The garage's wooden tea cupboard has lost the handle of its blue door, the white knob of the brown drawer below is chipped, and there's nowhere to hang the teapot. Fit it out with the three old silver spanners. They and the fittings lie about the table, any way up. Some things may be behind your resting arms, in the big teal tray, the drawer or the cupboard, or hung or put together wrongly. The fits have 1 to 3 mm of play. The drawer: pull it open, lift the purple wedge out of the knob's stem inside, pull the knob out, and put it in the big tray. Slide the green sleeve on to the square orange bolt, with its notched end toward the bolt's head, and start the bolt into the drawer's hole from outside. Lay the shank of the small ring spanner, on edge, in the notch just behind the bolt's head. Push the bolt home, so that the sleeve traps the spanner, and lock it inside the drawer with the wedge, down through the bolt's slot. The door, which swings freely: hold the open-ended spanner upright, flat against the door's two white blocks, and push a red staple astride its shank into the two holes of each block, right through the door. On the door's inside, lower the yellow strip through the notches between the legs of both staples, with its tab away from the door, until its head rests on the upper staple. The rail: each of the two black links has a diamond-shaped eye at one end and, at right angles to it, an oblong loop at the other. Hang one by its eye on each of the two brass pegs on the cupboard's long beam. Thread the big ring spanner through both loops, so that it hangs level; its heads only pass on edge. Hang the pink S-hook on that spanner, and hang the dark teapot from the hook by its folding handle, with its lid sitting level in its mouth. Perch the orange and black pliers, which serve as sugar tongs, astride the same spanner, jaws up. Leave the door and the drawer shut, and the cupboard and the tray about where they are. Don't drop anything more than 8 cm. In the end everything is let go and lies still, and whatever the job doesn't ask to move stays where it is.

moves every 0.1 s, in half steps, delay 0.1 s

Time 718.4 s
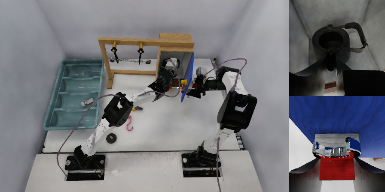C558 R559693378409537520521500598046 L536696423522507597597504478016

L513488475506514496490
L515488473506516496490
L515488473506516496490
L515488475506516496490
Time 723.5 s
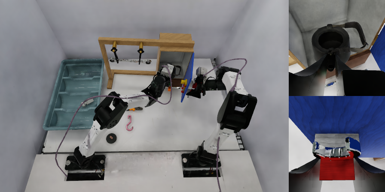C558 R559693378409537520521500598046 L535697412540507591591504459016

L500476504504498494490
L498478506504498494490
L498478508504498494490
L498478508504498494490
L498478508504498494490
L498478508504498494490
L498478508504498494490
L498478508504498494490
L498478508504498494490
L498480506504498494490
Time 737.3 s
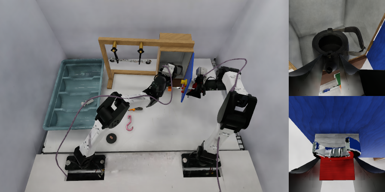C558 R559693378409537520521500598046 L538695413541501591591501459040

L496530494498494498520
L496524494498494498514
L496524490500494496515
L493528488500492496514
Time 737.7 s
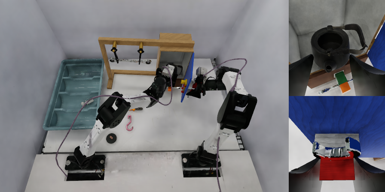C558 R559693378409537520521500598046 L538697413541501591591501459072

L493532488498492496511
L491534488496492498500
L495530488496494500500
L497526486
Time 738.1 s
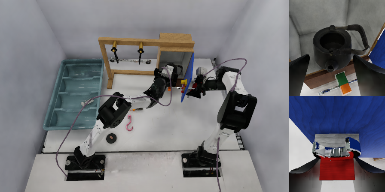C558 R559693378409537520521500598046 L537698414539499592592499461084

L497526486
L499526486
L499528486
L499528486
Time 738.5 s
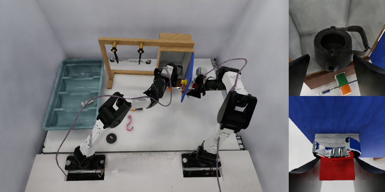C558 R559693378409537520521500598046 L537697414538498593593499462084

L499530486
L499528486
L499528488
L498522490
L498520492
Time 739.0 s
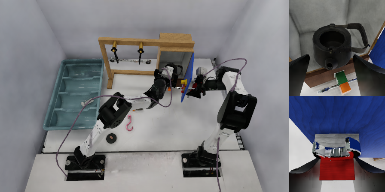C558 R559693378409537520521500598046 L537699413538499593593499462084

L498518492
L498518492
L498518492
L498518492
L498518492
L498518492
L498516492
L500508494
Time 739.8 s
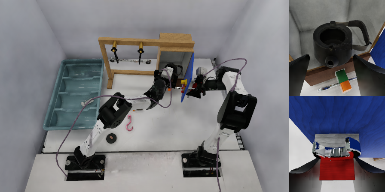C558 R559693378409537520521500598046 L537700412537500593593499463084

hold
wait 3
L502498506500504498500
L505496512500506498500
L509496516500510498500
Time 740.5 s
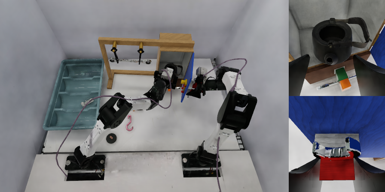C558 R559693378409537520521500598046 L537701412537501593593499463084

L509494514500510500500
L513490517502510500500
L511484526502508498500
L509480528502506498500
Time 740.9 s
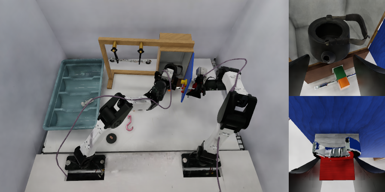C558 R559693378409537520521500598046 L538703412539501592592499461084

L505482524502506500500
L501484518
L501484514
L503486514
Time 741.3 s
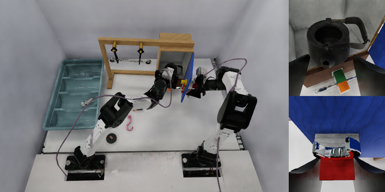C558 R559693378409537520521500598046 L539702413540501591591499460084

L501486514
L501484514
L501486514
L501484514
L501484514
L501484514
L501484514
L501484514
L499486512
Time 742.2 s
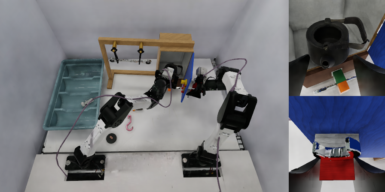C558 R559693378409537520521500598046 L539702413541501591591499459084

L498492508
hold
hold
hold
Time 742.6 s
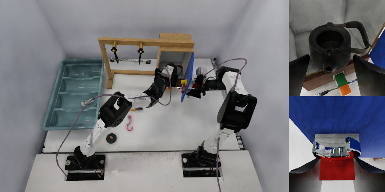C558 R559693378409537520521500598046 L538701415542500591591499458084

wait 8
L502492500
L502486502
L502480502
L500478502
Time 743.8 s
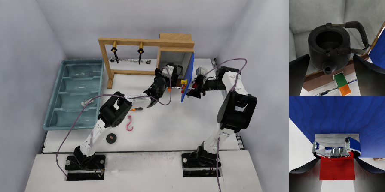C558 R559693378409537520521500598046 L539700415542501591591499458084

L500476500
L500470502
L500464502
L498462502
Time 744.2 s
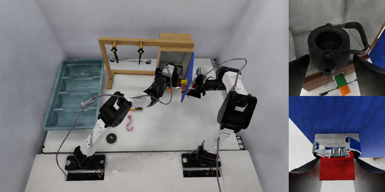C558 R559693378409537520521500598046 L539700415542502591591499458084

L498456502
L498450500504500496500
L498444502504500494500
L496440502506500494500
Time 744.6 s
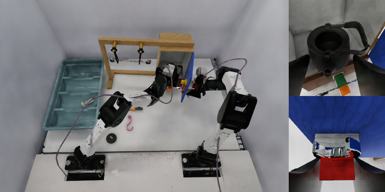C558 R559693378409537520521500598046 L539700416542504591591500458084

L496436502506500494500
L496430502506500492500
L494424502508500492500
L494422502508500492500
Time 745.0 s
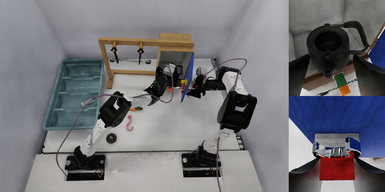C558 R559693378409537520521500598046 L540700416542505590591501458084

L492416502508498490489
L492410502510498490489
L490406502510498490492
L490404502510498490500
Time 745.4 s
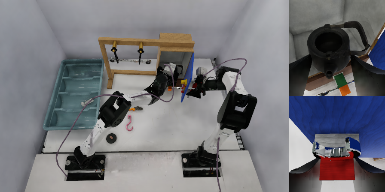C558 R559693378409537520521500598046 L540700416542507590591501457074

L490406502509498488500
L490408502511498487500
L490412502511498487500
L490414502511498487500
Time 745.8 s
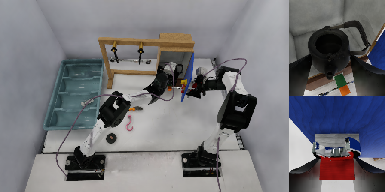C558 R559693378409537520521500598046 L540698416542507590590502457074

L490416500511498487500
L490416502511498487500
L490416502511498487500
L490416502511498487500
L490416502511498487500
L490416502511498487500
L490420502511498487500
L492434502510498490500
